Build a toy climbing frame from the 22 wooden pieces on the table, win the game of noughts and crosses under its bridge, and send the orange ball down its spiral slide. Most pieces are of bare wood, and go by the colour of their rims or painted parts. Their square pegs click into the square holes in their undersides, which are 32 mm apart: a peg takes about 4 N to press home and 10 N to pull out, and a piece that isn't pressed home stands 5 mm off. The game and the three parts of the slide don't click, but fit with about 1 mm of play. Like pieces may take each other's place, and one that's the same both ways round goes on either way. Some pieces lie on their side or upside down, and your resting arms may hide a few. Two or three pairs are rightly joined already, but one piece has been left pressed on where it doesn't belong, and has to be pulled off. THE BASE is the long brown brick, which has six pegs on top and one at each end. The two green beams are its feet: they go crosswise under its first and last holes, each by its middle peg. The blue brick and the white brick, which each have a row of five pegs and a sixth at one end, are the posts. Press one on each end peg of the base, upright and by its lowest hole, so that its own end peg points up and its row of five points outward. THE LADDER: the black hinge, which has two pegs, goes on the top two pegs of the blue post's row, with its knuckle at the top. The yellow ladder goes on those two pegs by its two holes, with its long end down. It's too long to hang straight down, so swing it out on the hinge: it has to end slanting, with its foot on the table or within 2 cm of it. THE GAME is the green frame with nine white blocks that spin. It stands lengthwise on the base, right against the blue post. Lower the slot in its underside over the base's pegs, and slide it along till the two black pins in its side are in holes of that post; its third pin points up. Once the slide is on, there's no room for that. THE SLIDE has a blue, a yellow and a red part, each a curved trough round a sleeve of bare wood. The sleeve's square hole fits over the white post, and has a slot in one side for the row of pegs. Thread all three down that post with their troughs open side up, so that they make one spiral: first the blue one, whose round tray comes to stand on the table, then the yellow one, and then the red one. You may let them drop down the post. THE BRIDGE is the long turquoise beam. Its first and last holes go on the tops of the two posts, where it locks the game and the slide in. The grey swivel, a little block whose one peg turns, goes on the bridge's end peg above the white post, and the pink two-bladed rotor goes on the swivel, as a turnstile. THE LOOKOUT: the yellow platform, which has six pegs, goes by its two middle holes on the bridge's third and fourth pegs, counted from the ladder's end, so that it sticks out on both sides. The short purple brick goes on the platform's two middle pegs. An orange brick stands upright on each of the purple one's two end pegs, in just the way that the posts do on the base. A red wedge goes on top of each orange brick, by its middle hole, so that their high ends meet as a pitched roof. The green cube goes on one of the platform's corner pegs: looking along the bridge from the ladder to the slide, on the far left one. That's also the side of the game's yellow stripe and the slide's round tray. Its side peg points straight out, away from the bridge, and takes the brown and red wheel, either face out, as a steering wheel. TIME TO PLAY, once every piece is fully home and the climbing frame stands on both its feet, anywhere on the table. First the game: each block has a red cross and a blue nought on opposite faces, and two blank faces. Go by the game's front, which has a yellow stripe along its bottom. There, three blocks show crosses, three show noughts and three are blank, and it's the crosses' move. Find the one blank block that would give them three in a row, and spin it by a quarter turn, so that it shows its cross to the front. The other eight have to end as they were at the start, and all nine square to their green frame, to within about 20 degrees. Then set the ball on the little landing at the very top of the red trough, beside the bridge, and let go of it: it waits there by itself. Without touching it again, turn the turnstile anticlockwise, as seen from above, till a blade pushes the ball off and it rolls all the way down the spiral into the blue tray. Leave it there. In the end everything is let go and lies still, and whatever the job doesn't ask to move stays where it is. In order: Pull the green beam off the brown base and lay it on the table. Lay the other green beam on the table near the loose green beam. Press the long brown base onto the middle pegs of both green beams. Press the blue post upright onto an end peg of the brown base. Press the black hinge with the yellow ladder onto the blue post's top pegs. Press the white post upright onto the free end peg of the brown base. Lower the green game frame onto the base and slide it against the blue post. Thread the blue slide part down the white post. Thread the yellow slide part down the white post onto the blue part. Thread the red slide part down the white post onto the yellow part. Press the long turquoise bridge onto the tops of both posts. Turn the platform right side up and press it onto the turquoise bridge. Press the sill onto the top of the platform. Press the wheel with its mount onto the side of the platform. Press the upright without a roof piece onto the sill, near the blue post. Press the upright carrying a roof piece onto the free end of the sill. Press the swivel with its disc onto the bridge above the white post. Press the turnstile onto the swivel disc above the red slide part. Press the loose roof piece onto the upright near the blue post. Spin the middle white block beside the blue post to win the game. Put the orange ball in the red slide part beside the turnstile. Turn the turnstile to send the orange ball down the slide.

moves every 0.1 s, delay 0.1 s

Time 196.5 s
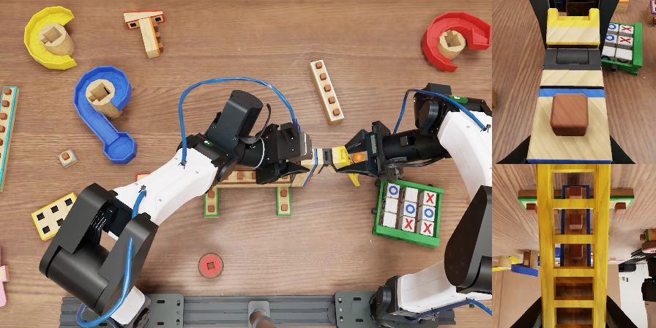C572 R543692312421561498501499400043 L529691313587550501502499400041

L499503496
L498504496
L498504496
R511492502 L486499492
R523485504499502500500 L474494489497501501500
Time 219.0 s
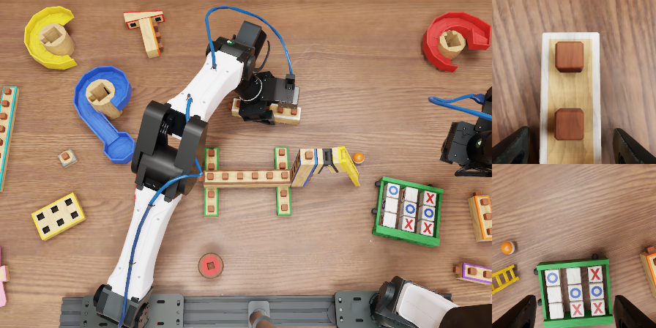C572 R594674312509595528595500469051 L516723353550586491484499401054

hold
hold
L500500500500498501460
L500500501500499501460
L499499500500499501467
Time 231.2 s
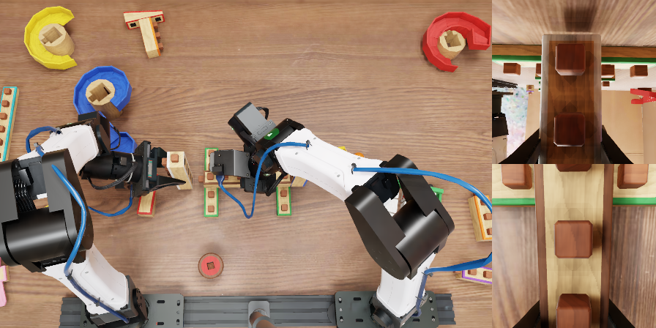C572 R499721311476597499498500600031 L467708310586551503496501600031

R500499499500500500470
R500499499500500500470
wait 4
L503499500
L506498501501500500490
L508497502
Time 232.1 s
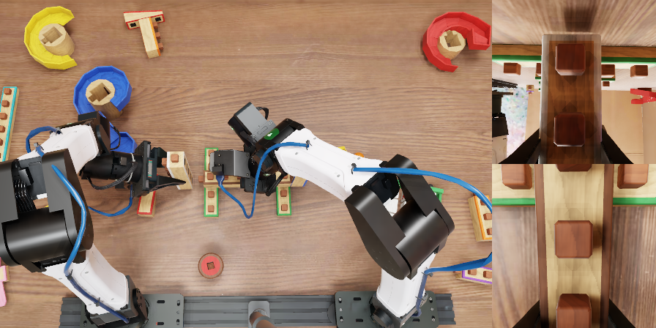C572 R499721311476597499498500600031 L467708310586551503496501600031

L509498501
L508500499
L506501497
L505501496
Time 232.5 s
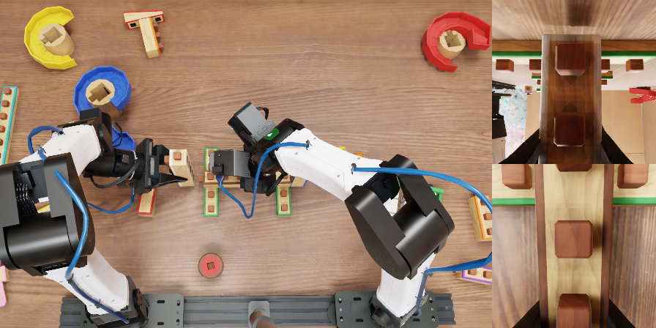C572 R499721311476597499498500600031 L468707311586552504496499600031

L505501497
L505501496
L505501496
L504501496
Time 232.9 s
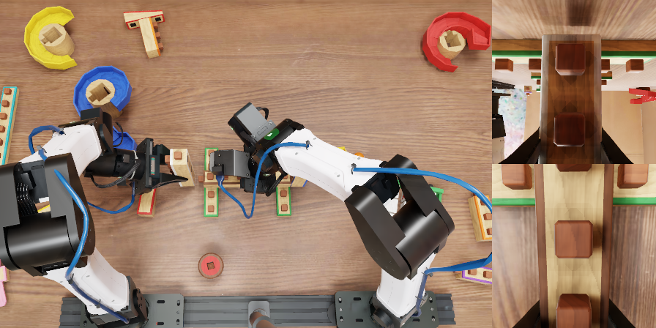C572 R499721311476597499499500600031 L468707311586552504496500600031

L503500498
hold
hold
hold
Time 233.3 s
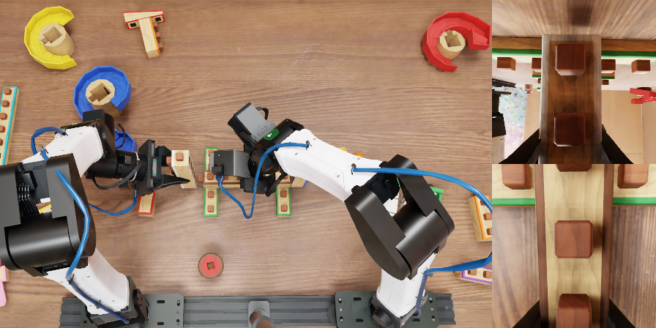C572 R499721311476597499499500600031 L469707311586551503496501600031

hold
hold
L500500500501501500490
L501500500
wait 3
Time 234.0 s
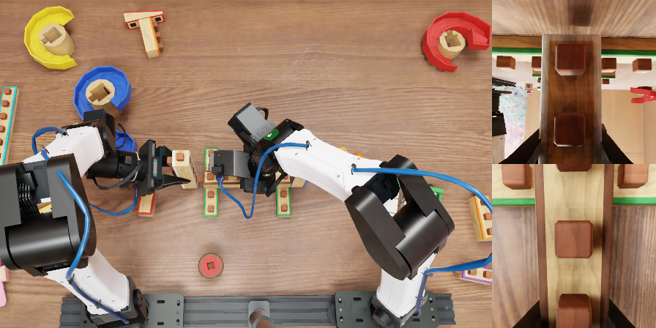C572 R499721311476597499499500600031 L469707311586551503496501600031

L501500500
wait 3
L501500500
hold
hold
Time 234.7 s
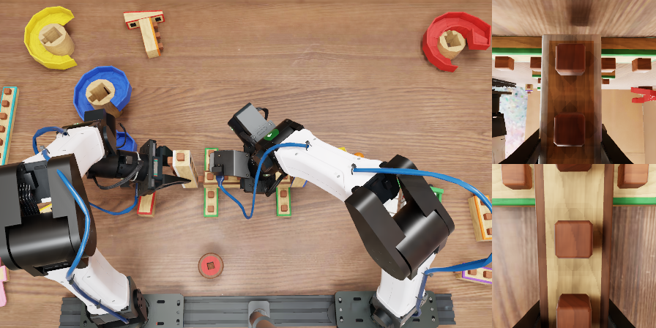C572 R499721311476597499499500600031 L470707311586551503496500600031

L501500500
hold
hold
L501500500
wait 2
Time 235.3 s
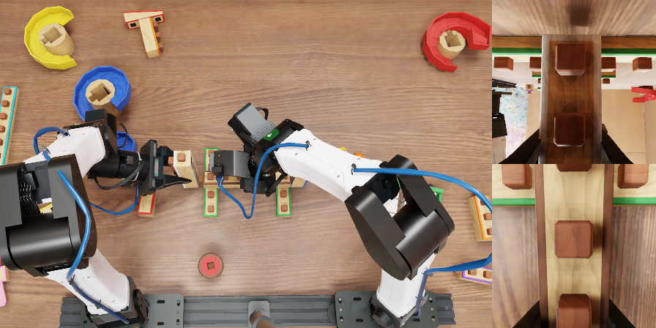C572 R499721311476597499499500600031 L470707311586551503496500600031

L501500500
hold
L504500500
L506500500
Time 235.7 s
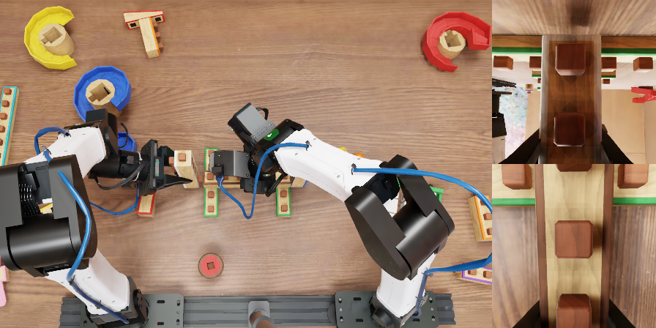C572 R499721311476597499499500600031 L470707311586551503496500600031

L505500500
L502499501
hold
hold
